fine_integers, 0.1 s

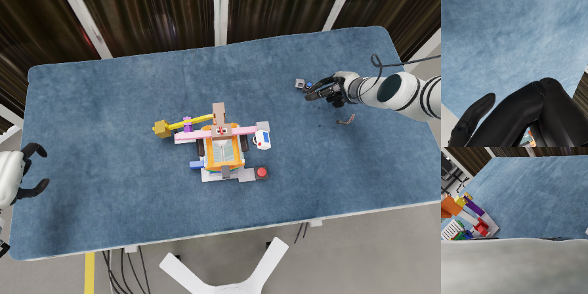R 504 -275 113, 31 86 -41, 67 -50 -55, 34, tips -19 95 112, -35 123 135, -30 86 77, -42 86 60, -61 81 54. L 370 359 179, 32 -46 -83, 91 -9 40, 46, tips 12 89 118, 34 127 143, 31 83 84, 45 84 67, 61 81 58. Camera 147 10 760, 35 -5 -93, -14 -99 0
50429,-27489,11325,-20017,-5964,-8045,3421,-1870,9495,11159,-3529,12330,13515,-3013,8633,7743,-4212,8559,6000,-6101,8058,5387,37035,35899,17942,19634,16221,-707,4584,1194,8931,11849,3365,12726,14306,3078,8319,8373,4454,8391,6748,6088,8077,5770

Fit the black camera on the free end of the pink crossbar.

52095,-28915,9912,-20720,-7790,-7975,4235,-1867,9501,11150,-3529,12318,13512,-3013,8633,7742,-4205,8564,5988,-6100,8058,5386,37057,35922,17961,19626,16212,-711,5121,1178,8968,11794,3365,12716,14304,3077,8319,8373,4454,8391,6747,6088,8077,5769
